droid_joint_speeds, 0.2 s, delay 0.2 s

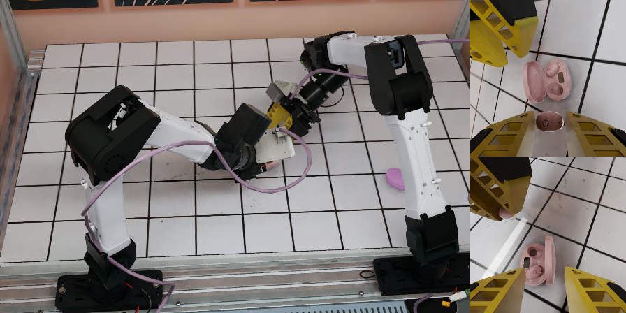R joints 18 132 101 -67 -54 -100, 349 -49 80, -34 74 -58, 91 41 -1, 35. L joints -55 94 46 1 -17 37, 274 4 80, 61 -36 -70, -79 -22 -57, 21. Camera -672 116 1124, 67 -5 -74, -7 -100 0

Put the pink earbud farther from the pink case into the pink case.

[0.00, 0.00, 0.00, 0.00, 0.00, 0.00, 0.62, -0.01, 0.15, -0.08, 0.30, 0.03, 0.12, 0.85]
